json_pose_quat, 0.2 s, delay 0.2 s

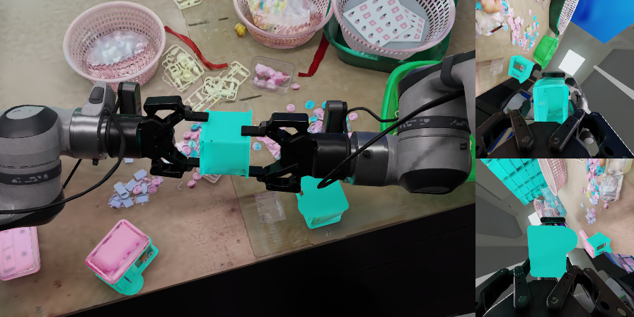R 403 -108 236, 34 94 -1, -47 16 -87, 75. L 447 -60 217, -33 -94 1, 48 -16 86, 88. Camera 67 -2 955, 41 -12 -90, -27 -96 0
{"right": {"position": [0.403, -0.108, 0.236], "rotation": [0.702, -0.644, 0.296, 0.061], "gripper": 0.075}, "left": {"position": [0.447, -0.060, 0.217], "rotation": [0.644, 0.702, 0.065, -0.298], "gripper": 0.088}}

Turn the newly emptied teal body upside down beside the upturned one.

{"right": {"position": [0.393, -0.130, 0.225], "rotation": [0.672, -0.679, 0.293, 0.041], "gripper": 0.035}, "left": {"position": [0.456, -0.031, 0.217], "rotation": [0.638, 0.707, 0.063, -0.299]}}
